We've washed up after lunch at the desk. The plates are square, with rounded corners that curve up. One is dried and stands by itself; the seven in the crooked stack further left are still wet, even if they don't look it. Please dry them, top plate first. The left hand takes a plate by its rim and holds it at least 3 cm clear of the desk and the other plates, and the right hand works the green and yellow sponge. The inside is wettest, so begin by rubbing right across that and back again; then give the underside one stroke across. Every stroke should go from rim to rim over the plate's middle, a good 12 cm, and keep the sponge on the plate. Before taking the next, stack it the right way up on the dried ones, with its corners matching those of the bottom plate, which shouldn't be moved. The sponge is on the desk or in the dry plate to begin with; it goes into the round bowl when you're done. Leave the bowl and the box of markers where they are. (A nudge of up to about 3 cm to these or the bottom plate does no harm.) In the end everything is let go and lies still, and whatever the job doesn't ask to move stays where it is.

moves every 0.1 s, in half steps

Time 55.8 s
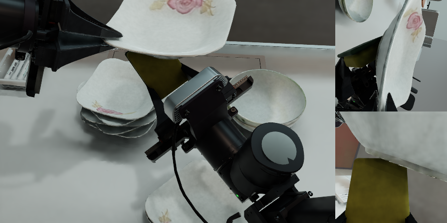C547 R500587349442475577580467550047 L488568343588541526534410528009

R468490494502520506490
R457492491500522506490
R457492489501522508490
R453476491499524508490
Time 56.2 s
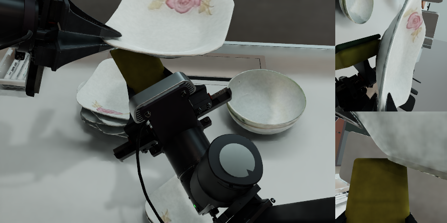C547 R493588349456476587589471536047 L488568343587541527534410528009

R445462490499524508490
R439448488500522506490 L502500496
R435442487503518508490 L504504494
R470490496500518506490 L498504504
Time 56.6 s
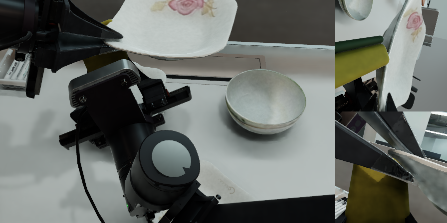C547 R481581347469476592593474525047 L489568342588541525534410528009

R490532499500510502490 L497502508
R503552488494490498490 L497506516512492501492
R508552475486476495490 L500506522522488500492
R517540463481464493490 L504512528532482504492
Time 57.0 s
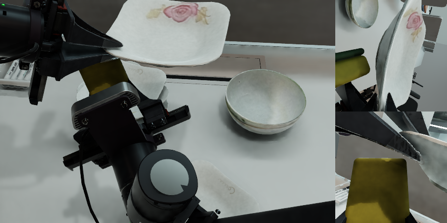C547 R482590344463483591591473531047 L488573344585543532535410527009

R525536458479462493490 L506510532538480503492
R533538454477460492490 L508516531540480505492
R537538451475460492490 L506520534541480507492
R545532451473460490490 L508526526537486509492
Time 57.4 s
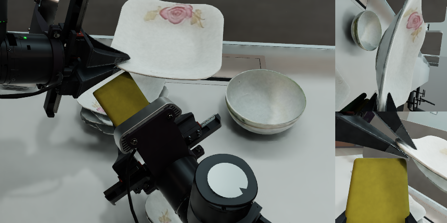C547 R491595335443498582580474555047 L489581348578541548539409515009

R549530450471462490490 L508528522533490512492
R555530454469466488490 L511532511525498512492
R557532456467468488490 L512536503519504511492
R536526469475478492490 L510518503512504505492
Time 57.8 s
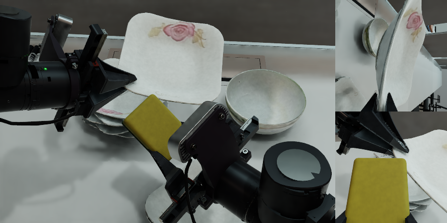C547 R501598329430512570567479571047 L491590349574542552546411507009

R538526471471482492490 L512524497507510508492
R552524470465482488490 L513532491503516508492
R542516477473486492490 L513528489502514506492
R542520477471488490490 L514532477496522504492
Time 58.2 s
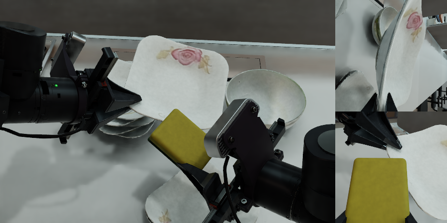C547 R510600325426527561561488579047 L492599347575548546552414506009

R557524478467488486490 L518536471492528503492
R545514483473492490490 L516528475492524501492
R545520481471492490490 L514532471490526499492
R559520482467492486490 L516534467488530497492
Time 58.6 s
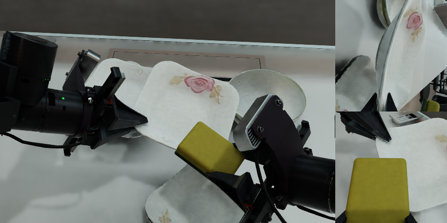C547 R521603323427544552558499582047 L494607342580553529554416505009

R547514485473494490490 L514528469490528497492
R547518479471494488490 L514532465490528497492
R559520480465494486490 L515534463490532495492
R545514485473496490490 L512526469492526495492
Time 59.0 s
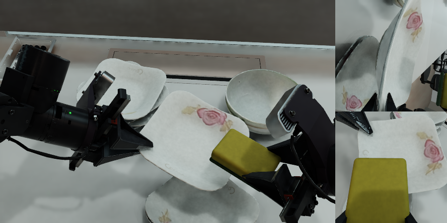C547 R531604322431557544558507581047 L496614337583554514555416504009

R545516479469494490490 L512528465491526493492
R553512480467496488490 L514528465491528491492
R543510483473496492490 L514522469493524492492
R535510480473496492490 L512516469493522490492
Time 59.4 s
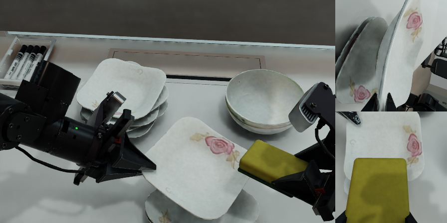C547 R541606320437570534559515579047 L497622332584554500554416503009

R535508483473496492490 L512512471495522490492
R537508485473498492490 L512516471493522488492
R525508486479498493490 L510508475495518490492
R519506487482500495490 L510502477495516490492
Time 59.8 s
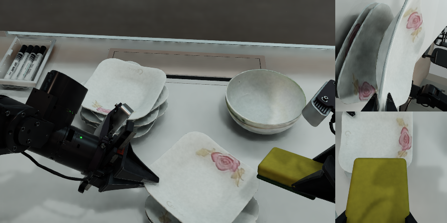C547 R548606319442578523560522577047 L498626328585552490553415500009

R517506489484500497490 L509500479495514490492
R517506489484500497490 L509500479495514490492
R515504491486500497490 L509496481497512490492
R513504491486500497490 L509496481495512490492
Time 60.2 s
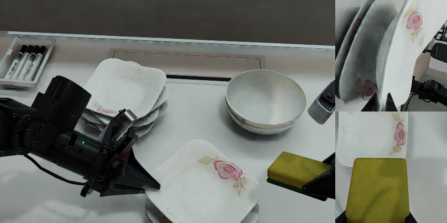C547 R551607318445582518561525575047 L499628327585551486552415499009

R513504491486500497490 L509496481495512490492
R513504489486500497490 L509498479495512490492
R507504489490500501490 L509492483497510490492
R501504492492500503490 L507488485497508490492
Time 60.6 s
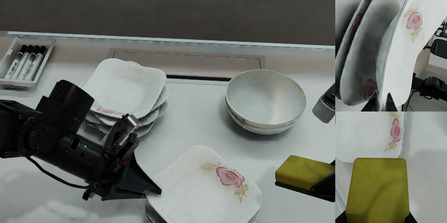C547 R553607317448584514562527574047 L499630326584551483551414499009

R498502494494500502490 L505486488497508492492
R496502494 L505486490497508492492
R496502494 L505486490495506492492
R496502494496500504490 L505486490497506490492
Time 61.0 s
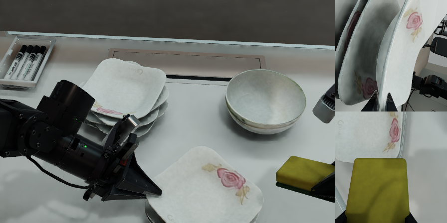C547 R554607317448584513562527573047 L499630325585550482550414498009

R496502496 L505488492497504492492
R496500498 L504492496
L502496498
hold
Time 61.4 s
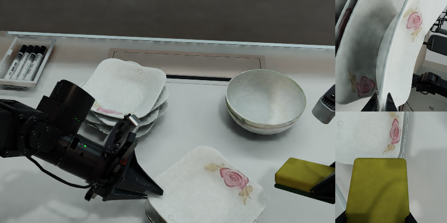C547 R553607317447584512562529573047 L500628324586547480548412498009

hold
hold
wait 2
L500514502
L500528506
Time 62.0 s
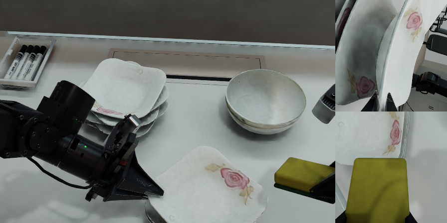C547 R553607317446583512562529573047 L500629324586547480547412498009

L498536506
L498534506
L498524504
L498516504
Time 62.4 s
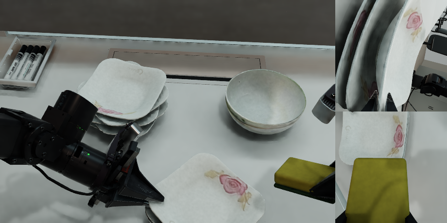C547 R553607317446583512562529573047 L500634325586547480548412499009

L498512504
L498510504
L498508502502502500514
L498506502502502500510
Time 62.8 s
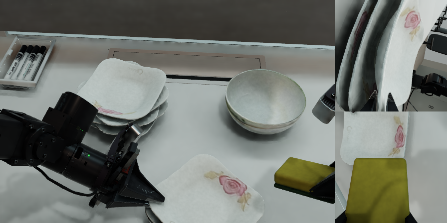C547 R553607317446583512562529573047 L500634325587545479546411498014

L496506502502500502508
L494512504500498506500
L494512504500498506500
L496512504500498506500
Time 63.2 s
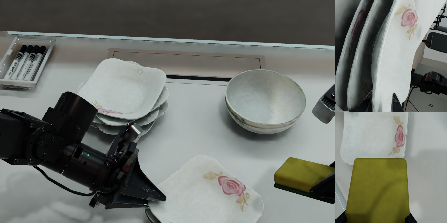C547 R553607317446583512562529573047 L500634325587545478546411498018

L494514504500498506500
L490514505500498506500
L480510503
L474508504
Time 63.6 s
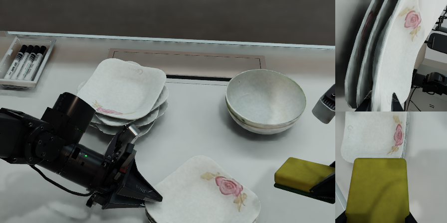C547 R553607317446583512562529573047 L498636325586547479547412498018

L458500503
L446492502
L437488512498494502500
L437484522498490502500
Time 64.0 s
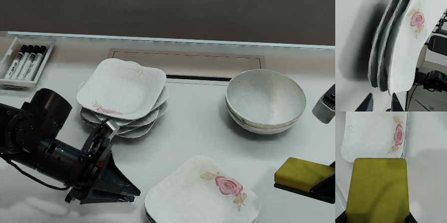C547 R553607317446583512562529573047 L489634328586547482548412499018

L438482534496486502500
L441482540494484502500
L460488525494490502500
L462490529494488502500
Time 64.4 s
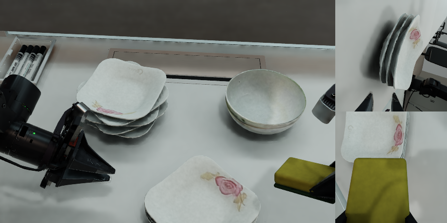C547 R553607317446583512562529573047 L479631336587548489548413504018

L457490539492484501500
L459492539494484500500
L461494539494484500500
L461492545494480500500
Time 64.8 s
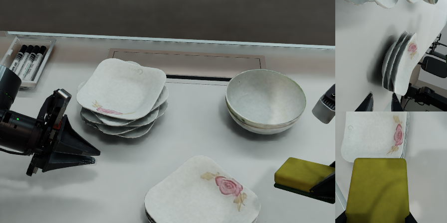C547 R553607317446583512562529573047 L472629344588547498547413511018

L461494545494480500500
L463494551496480500500
L464496557498478500500
L468496552498478500500
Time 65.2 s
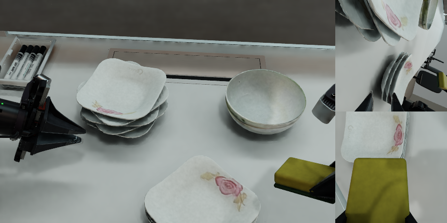C547 R553607317446583512562529573047 L465627354588547510545412517018

L470498560500476500500
L472502562502476502500
L474504562504476502500
L481506539502484504500
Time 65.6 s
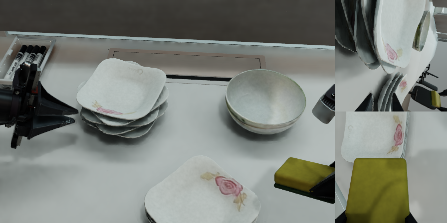C547 R553607317446583512562529573047 L461626365587545522541411519018

L486508535502486504500
L488510535502486504500
L489510537504484504500
L490510531504486504500
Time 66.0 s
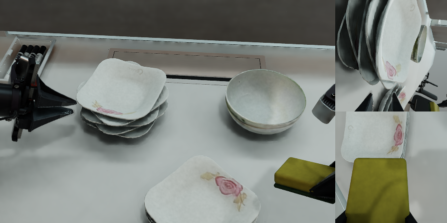C547 R553607317446583512562529573047 L459626370585544528540410519018

L490512525502488504500
L492512523502490504500
L491512521502490504500
L491510521502490504500
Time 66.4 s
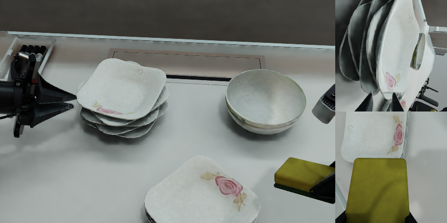C547 R553607317446583512562529573047 L459626374584543534539410517018

L491510521500490504500
L491510515500490504500
L493510511498492504500
L494508506498494502500
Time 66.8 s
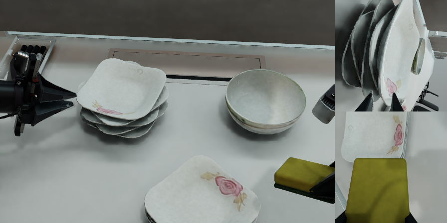C547 R553607317446583512562529573047 L458627376583543536539410518018

L494508504
L494508504
L494508502
L496506502
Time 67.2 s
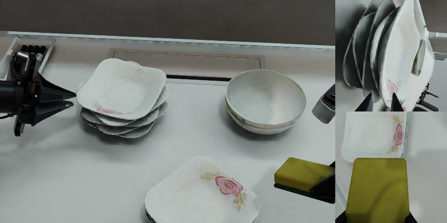C547 R553607317446583512562529573047 L458627376582543537539410519018

L498504502
hold
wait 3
L502498502
L504494506
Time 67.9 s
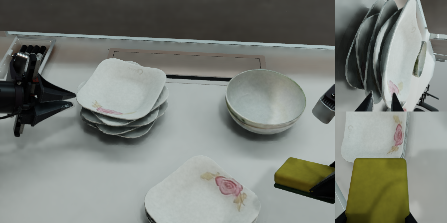C547 R553607317446583512562529573047 L458628376581544538539410520018

L513504509
L521514511
L527512510
L527504512
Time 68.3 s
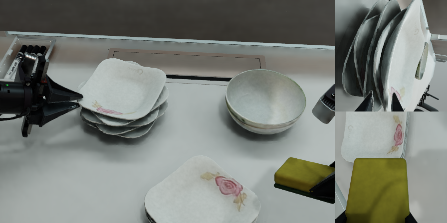C547 R553607317446583512562529573047 L461630378581544537540410520018

L523498512
L517500511
L511498507504500494495
L508496503507502485495
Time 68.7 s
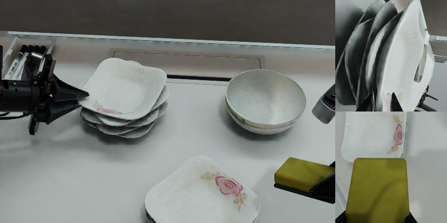C547 R553607317446583512562529573047 L463630380582542539538409519016

L508494501507502487483
L506492498503502492486
L506488500504504496492
L506488500504504498492
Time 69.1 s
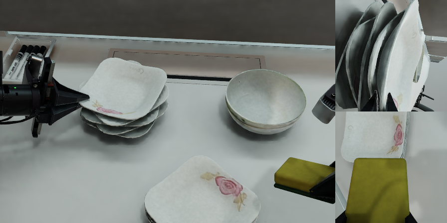C547 R553607317446583512562529573047 L464631380583540539535408518009

L506488500504504498492
L506478500
L504468500
R494500500 L506452498504504496492
R490500501 L504436498506504496492
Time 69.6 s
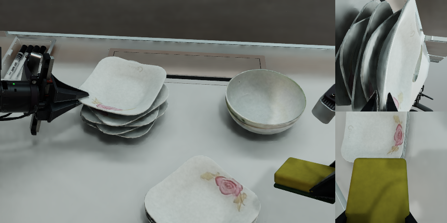C547 R553607317446583512561529573047 L464628380583540539535408519009

R482500501 L519432483504508502492
R478498502500498500490 L532436464503512508492
R476498502 L544446445503516514492
R478498504502498498490 L546456441503516516492
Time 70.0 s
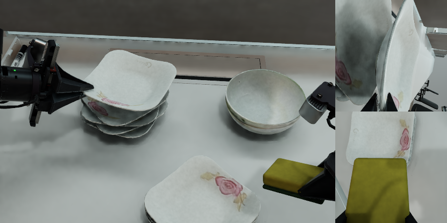C547 R548607317445583510560530574047 L469618373583545534541411517009

R482498505 L537464451503514514492
R484498505 L537466451503514514492
R484498505 L538466445503514516492
R482498505504500496490 L544464439503516516492
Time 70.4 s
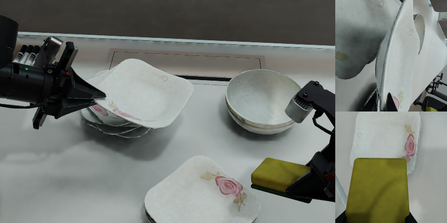C547 R544607317445583510559530575047 L476614363580554527552416514009

R482498505 L546464439503518516492
R482498505504498498490 L544466439503516518492
R482498505 L544468439503516518492
R490498505 L529476460503512510492
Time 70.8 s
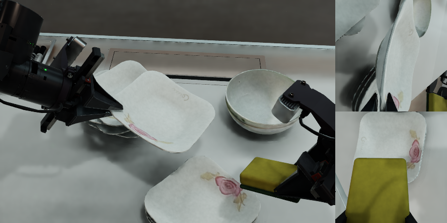C547 R541607317445583509558529576047 L485610352576562519562422509009

R490498507 L527476460503512510492
R486498507502500496490 L531474454503512514492
R484498507 L538468447503516514492
R490500507 L531472458501514508492
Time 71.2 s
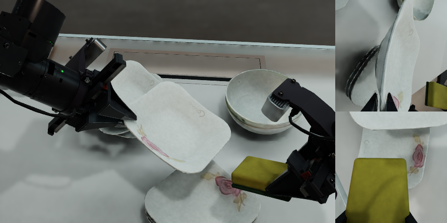C547 R538606317445583509557529577047 L490607344572568513568427505009

R494502506 L520480469501508508492
R494500506502500498490 L516484473503506508492
R494500506 L518480475502508506492
R494500506 L515480481502506502492
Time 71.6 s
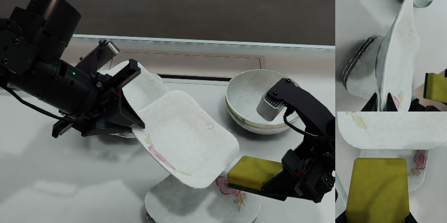C547 R537606317446583508557529577047 L493605339568573509573431502009

R496500504 L511484485502504502492
R496500506 L511488485502504502492
R498500506 L511484485502504502492
R498500506 L511482487502504502492
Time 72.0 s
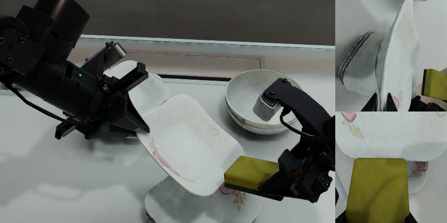C547 R536606317445583508557529577047 L495604336566574508575433500009

R498500506504500496490 L511482487
R498500506 L507486491502504500492
R500500506 L504490496
R502500506 L502490500
